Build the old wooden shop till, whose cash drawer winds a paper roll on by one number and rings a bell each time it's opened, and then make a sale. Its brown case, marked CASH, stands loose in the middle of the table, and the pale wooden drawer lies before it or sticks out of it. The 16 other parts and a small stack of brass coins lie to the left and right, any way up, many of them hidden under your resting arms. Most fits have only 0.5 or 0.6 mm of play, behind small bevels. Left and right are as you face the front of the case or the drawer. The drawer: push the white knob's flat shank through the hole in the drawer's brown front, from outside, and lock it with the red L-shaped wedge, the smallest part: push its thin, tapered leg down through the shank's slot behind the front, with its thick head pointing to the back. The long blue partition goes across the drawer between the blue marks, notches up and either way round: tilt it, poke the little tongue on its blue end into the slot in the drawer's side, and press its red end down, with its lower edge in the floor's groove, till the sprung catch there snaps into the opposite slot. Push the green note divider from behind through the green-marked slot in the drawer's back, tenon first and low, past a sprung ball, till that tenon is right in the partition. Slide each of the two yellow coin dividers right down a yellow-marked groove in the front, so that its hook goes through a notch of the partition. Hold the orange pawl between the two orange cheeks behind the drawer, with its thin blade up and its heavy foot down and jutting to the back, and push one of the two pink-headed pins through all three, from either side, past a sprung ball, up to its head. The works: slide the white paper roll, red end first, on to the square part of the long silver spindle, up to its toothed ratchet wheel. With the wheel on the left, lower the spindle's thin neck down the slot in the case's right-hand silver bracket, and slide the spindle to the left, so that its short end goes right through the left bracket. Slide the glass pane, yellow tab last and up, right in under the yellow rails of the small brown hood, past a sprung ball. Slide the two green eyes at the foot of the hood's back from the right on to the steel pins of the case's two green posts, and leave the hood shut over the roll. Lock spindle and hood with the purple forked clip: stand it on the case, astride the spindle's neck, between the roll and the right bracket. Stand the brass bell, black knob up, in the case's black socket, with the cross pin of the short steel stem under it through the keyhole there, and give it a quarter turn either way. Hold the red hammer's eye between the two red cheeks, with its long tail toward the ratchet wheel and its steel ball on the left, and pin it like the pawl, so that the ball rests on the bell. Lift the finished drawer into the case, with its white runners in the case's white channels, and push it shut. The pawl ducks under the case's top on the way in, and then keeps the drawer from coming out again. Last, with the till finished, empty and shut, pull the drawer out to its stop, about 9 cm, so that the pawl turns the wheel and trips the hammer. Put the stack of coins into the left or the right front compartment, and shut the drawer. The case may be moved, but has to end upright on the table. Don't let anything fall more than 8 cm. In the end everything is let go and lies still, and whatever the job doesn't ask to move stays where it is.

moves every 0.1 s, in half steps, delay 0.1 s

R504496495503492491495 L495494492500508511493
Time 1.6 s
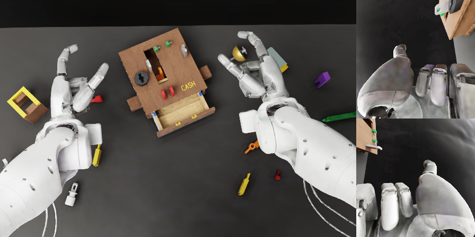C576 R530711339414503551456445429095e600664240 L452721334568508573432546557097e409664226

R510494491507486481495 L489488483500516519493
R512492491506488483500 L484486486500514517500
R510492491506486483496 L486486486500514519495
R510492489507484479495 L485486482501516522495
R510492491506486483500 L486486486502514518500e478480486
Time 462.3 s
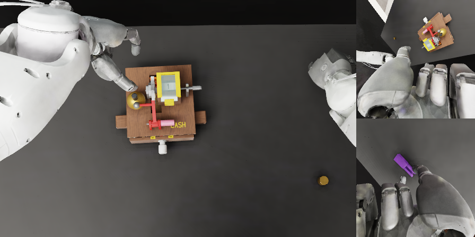C576 R597749336546587519534503406032e596650250 L477677316524592470498531595069e432594237

R508522503
R508522503
R502514501501500503468
R498504499502500501468
R499500502500500500487
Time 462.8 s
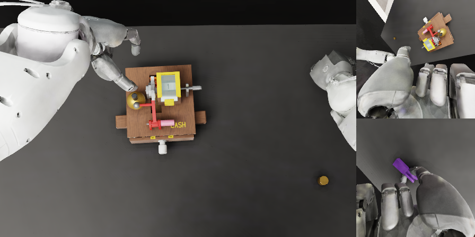C576 R599754337545587520534503406016e593655251 L477677316524592470498531595069e432594237

R500500500500500500487
R498500499500500500487
R500470500
R500440500
R505416504
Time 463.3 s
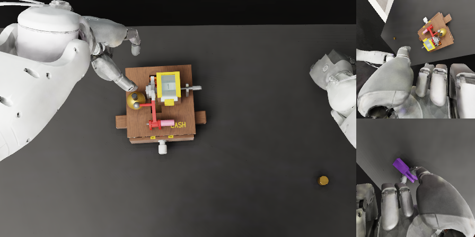C576 R599750337545587519534503406016e595651250 L477677316524592470498531595069e432594237

R503408503
R505444504
R504486501
hold
hold
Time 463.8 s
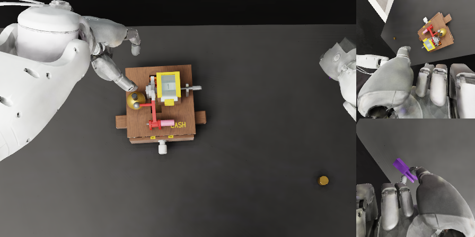C576 R599736337545587520534504406016e602640248 L477677316524592470498531595069e431594237

hold
L500502500e500500500
L497510501505504504500e496502499
L496520501514510507500e492502499
L494528498521516506500e486502497
L499530496526522505500e482504496
L509528488528528504500e479506494
L520526480532534501500e477506494
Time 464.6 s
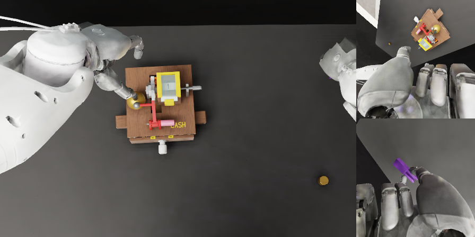C576 R599736337545587520534504406016e602640248 L477683315515598485511514598069e429595237

L534522472533540497500e477506494
L547514459534544493500e475508493
L556506444532548488500e474508491
L564498429530550483500e476508491
L568490416529550479500e476506491
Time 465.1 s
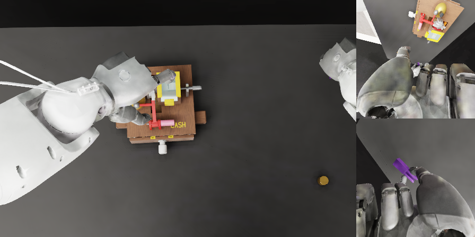C576 R599736337545587520534504406016e602640248 L489687304521597509551481584069e422596235

L567482409525548477500e478506490
L559478407521546476500e480506491
L548476409517542476500e481506493
L537478420511534481500e486506493
L526482439507524486500e489504496
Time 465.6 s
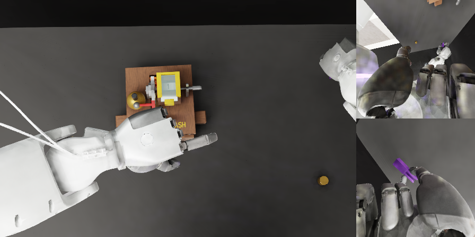C576 R599736337545587520534504406016e602640248 L506682279547587514573453550069e417598232

L513488464505514491500e492502497
L504496489501504496500e498500499
hold
hold
hold
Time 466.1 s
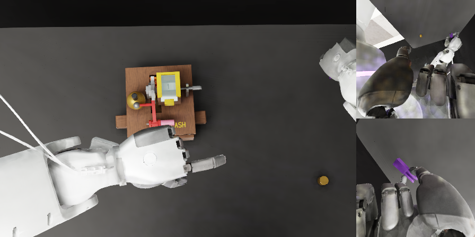C576 R599736337545587520534504406016e602640248 L508680273553584512574448542069e416598232

hold
R496500501499502502490e500500500
R490500498500504506490e500500500
R482502498498506512490e500500500
R473500499496508516490e500502500
R463502497497510520490e500502500
R455502495495512526490e500502500
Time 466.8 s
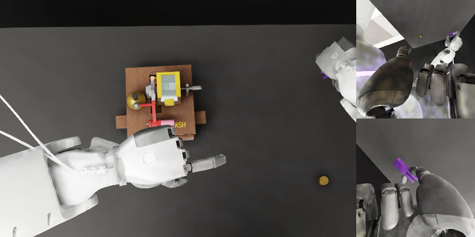C576 R595736337538591516528505404016e602641248 L508680273553584512574448542069e416598232

R446498496495514530490e500502500
R437494497494516534490e500504500
R432488499493518538490e500504500
R425484496491518542490e500504500
R420478499491518543490e500504500
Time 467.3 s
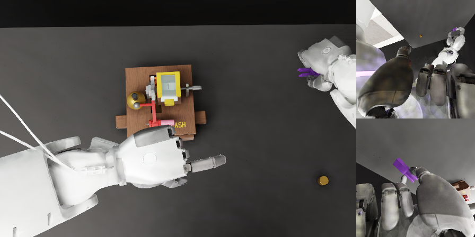C576 R576734336504600506509506401016e602642248 L508680273553584512574448542069e416598232

R417472500489518547490e498506499
R412464502490520552490e500506500
R411454504489520554490e500504500
R411444506489518554490e500504500
R412434509489518555490e500506500
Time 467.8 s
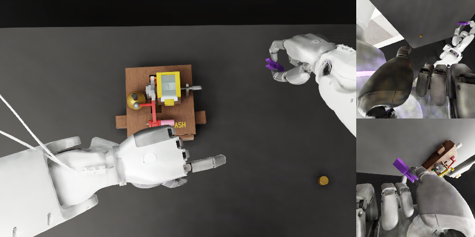C576 R555724337461592501491497400016e602643248 L508680273553584512574448542069e416598232

R418426511487518559490e501506498
R426418512487516559490e501506498
R431410514489516560490e501504498
R441404517489516560490e500504500
R451400518489516560490e500506500
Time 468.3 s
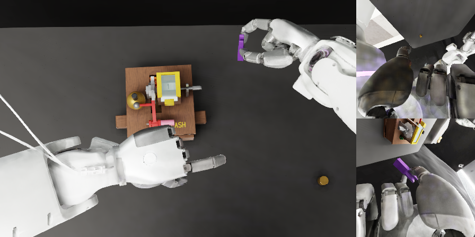C576 R535702341418557502482477404016e602644248 L508680273553584512574448542069e416598232

R459396519487514559490e501506498
R472396520487514559490e498506499
R482398519490512558490e500504500
R493402521490512556490e498504499
R499406521489510554490e498506499
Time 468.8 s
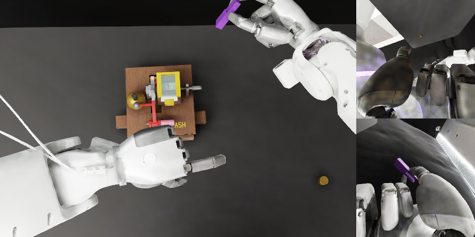C576 R527671347401499513489456411016e602646247 L508680273553584512574448542069e416598232

R506412519490510552490e500506500
R513418517491510550490e501504498
R517426517490508545490e501504498
R522434516491508542490e501504498
R522442514493508538490e501504498
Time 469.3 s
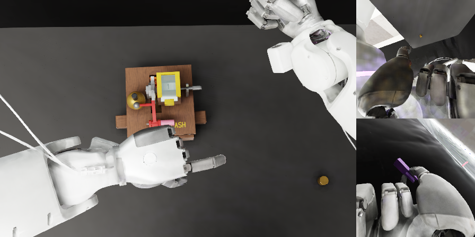C576 R530651351411460522503447415016e602647247 L508680273553584512574448542069e416598232

R523452513492506533490e501502498
R522460510494504528490e501502498
R521466507496504524490e500502500
R517474506497504520490e500502500
R513482505497502514490e500502500
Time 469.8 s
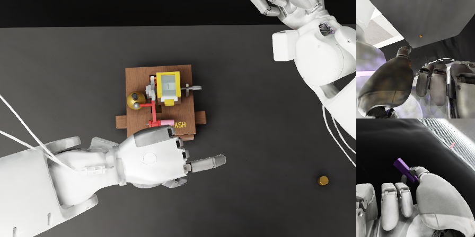C576 R535640354426439529514444418016e602647247 L508680273553584512574448542069e416598232

R506490502499500508490e500500500
R502496501e499500502
hold
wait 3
R498516495493496502490e503502497
R487564478476486506490e514512486
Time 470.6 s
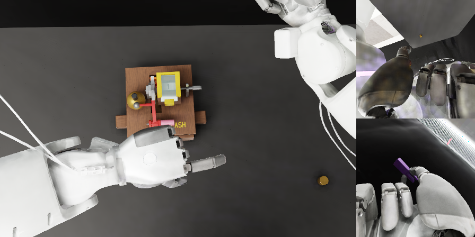C576 R536639354429436530517444419016e603648246 L508680273553584512574448542069e416598232

R474622448456474510490e525522473
R465664413437464516490e535528457
R462682376424458522490e540528447
R458676338420454528490e543524441
R462652310418454534490e542520436
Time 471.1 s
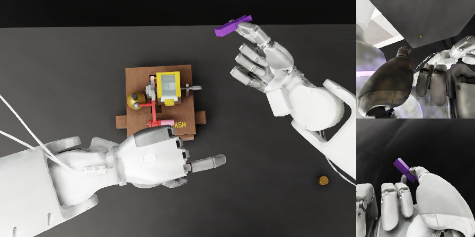C576 R527676330428443540548418469016e610653237 L508680273553584512574448542069e416598232

R469614302421456537490e540512436
R480576312429464538490e536504443
R488542338440474536490e528498451
R494518381456482529490e522496463
R499506432474490518490e512496479
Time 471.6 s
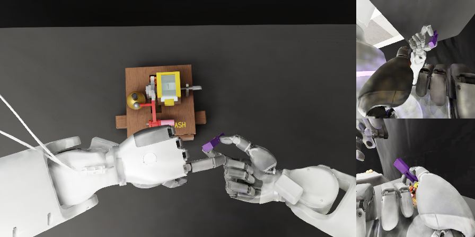C576 R520699282431448551572443539016e619655222 L508680273553584512574448542069e416598232

R501502475491496507490e505498493
R499502496
hold
hold
hold
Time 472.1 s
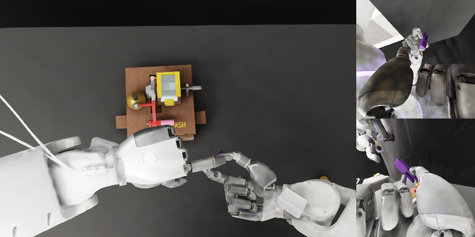C576 R520699277433448553574450545016e620655220 L508680273553584512574448542069e416598232

L506508500501500503477
L512514502501500504477
L512516502499500504493
L508512501e495518507
L508512501499498502490e492520505
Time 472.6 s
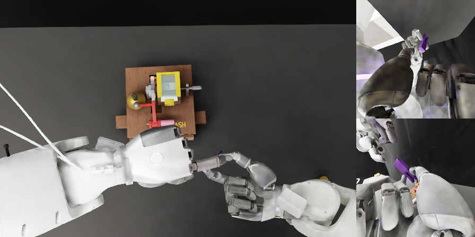C576 R520699277433448553574450545016e620655220 L510682273551585512575449542047e418599234

L508512503499498502490
L508512503
L508510503499500502500
L506508500
L506508500499500502496
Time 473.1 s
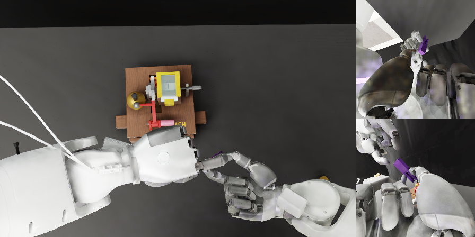C576 R520699277433448553574450545016e620655220 L512685274549586512575451543037e418602236

L506508502
L504508501e494514504
L504506499e493514502
L502506501
L504506501
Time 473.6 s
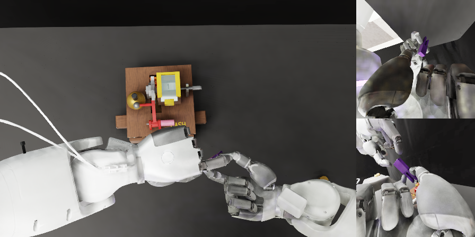C576 R520699277433448553574450545016e620655220 L514687274549586512576451543033e419604237

L502506501
L502506501
L504506501
L504506499
L504506499
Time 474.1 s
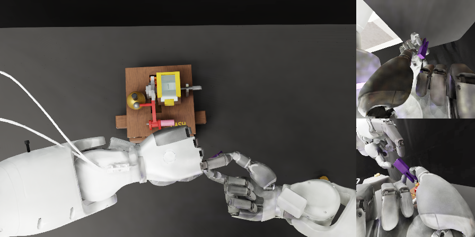C576 R520699277433448553574450545016e620655220 L514689274549586512576451543033e420605238

L504506501
L504506501
L504506499
L503504499
L500500500500500500469
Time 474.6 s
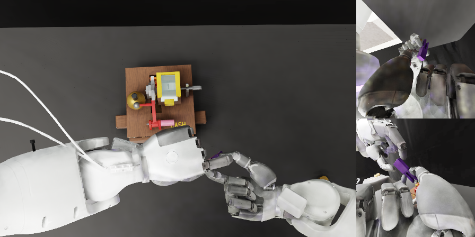C576 R520699277433448553574450545016e620655220 L515690274549586512576451543033e421606239

L500500500500500500469
L500500500500500500487
L500500500500500500487
L500500500500500500487
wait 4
R500500500500500500517
R500500500500500500517
R500500500500500500511
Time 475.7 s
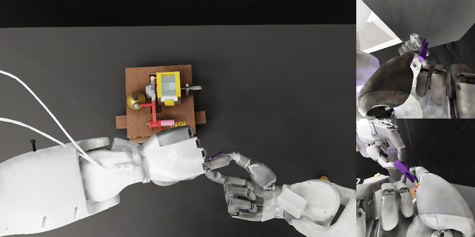C576 R520699277433448553574450546021e620655220 L515690274549586512576451543017e421607239

hold
hold
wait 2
R509506493
R517512487
R518514485
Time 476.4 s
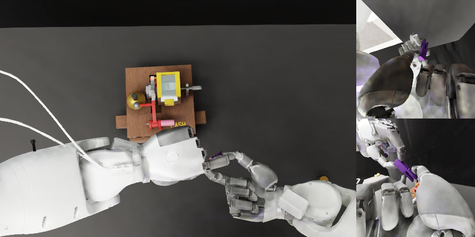C576 R521700276433448553574450545027e621655219 L515690275549586512576451544017e421607239

R518514485
R518516485
R518508485
R516498485
R516496486
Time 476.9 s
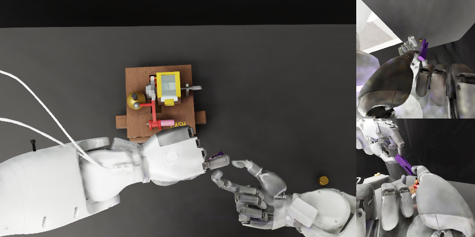C576 R526703272433448553574450545027e622653217 L515690275549586512576451543017e421607239

R516498486
R513498488
R512470490
R512442490
R508462496
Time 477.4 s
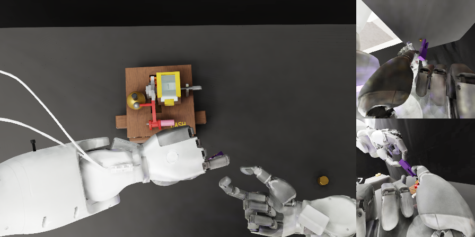C576 R529698269433448553574451546027e625649214 L515690275549586512576451543017e421607239

R503492499
hold
hold
L502502513499494502490e503504503
L507508551497480503490e507516511
L512516596495462502490e514534520
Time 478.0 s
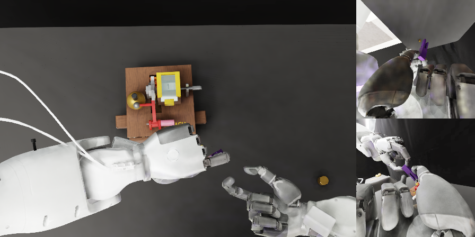C576 R530695268433448553574450546027e626646212 L516690278548587514574452547017e421608240

L512524626490446503490e520548526
L503530639482436504490e524560528
L490538635475432504490e527570525
L479550618467430503490e529574521
L469562591461432503490e530576517
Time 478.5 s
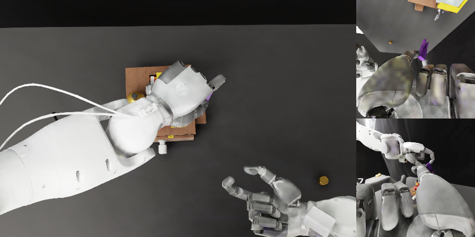C576 R530695268433448553574450546027e626646212 L515698313533591523536465586017e427622246

L463568561459440502490e528570512
L464564534461450501490e523560506
L473554516468464499490e518546502
L486534503481480500490e513528500
L496512499493492502490e504510499
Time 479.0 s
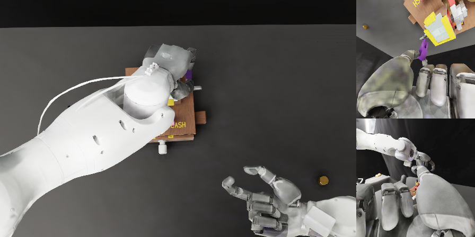C576 R530695268433448553574450546027e626646212 L506713326525597505492497600017e433638248

hold
hold
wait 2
R499512508502500494500e498502506
R495542530507500479500e490512522
R489574560516498461500e478522543
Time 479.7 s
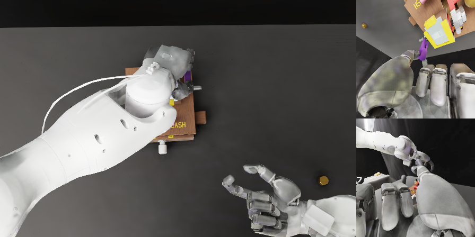C576 R530698270430451552572446545027e625647214 L505714325525597504490499599017e434639248

R489594590525496447500e466526564
R494596617533496438500e454520581
R504582642540496429500e447506587
R516554657547498430500e444492586
R522522652548500437500e445482576
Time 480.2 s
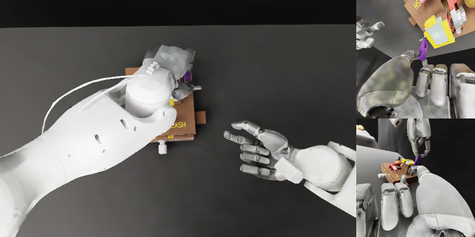C576 R531722300410485541527406523027e615651231 L505714325525597504490499599017e434639248

R520496626541500451500e456478558
R512486579525500471500e473484535
R502492529510500489500e490492511
R501498504
hold
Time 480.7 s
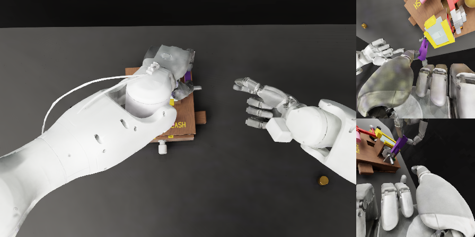C576 R535722323409503541496400499027e607647243 L505714325525597504490499599017e434639248

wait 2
L498504499
L496506501
L496506501
L496506501
L494506500
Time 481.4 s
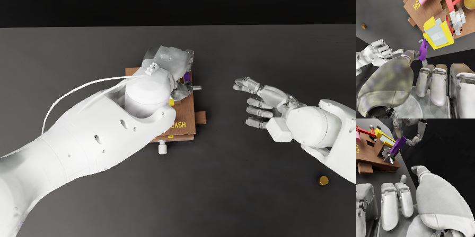C576 R535722323409503541496400498027e607647243 L505715325525597504490499599017e434639248

L496504501500502500490
L497504501e505486504
L496506501e505486504
L497502501
L496504499
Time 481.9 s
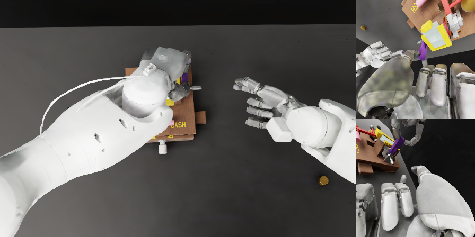C576 R535722323409503541496400498027e607647243 L504717325525597503490499600017e434638248

L498504499
L498506499
L499506502
L500506500e508492503
L501508498e509490503
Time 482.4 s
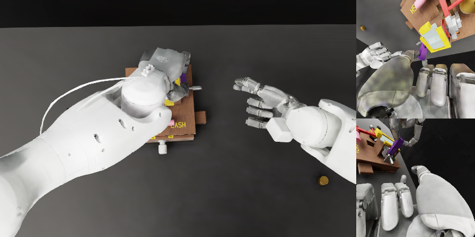C576 R535722323409503541496400498027e607647243 L503718325525597503490499600017e434639248

L502504501
L501506503
L500506500
L501508498
L500506500
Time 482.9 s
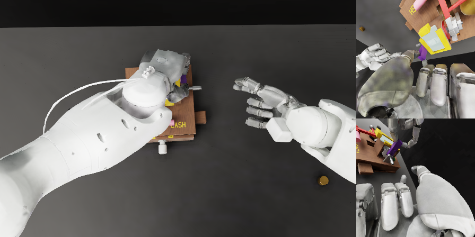C576 R535722323409503541496400498027e607647243 L503720325525597503490499600017e435638249

L500506500
L500506500
L502508501
L502508501
L500508500e509494503
